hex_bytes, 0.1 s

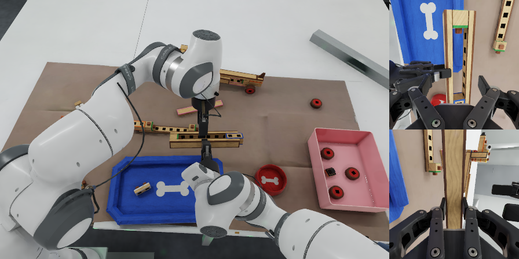R 53 800 410, -3 40 92, -1 -92 40, 31. L 40 735 444, 1 98 -18, -1 18 98, 84. Camera 975, 2 86 51, 100 -2 0

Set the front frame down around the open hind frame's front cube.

83E7FF7ED7C58067FDFFE8008008008008008000B4
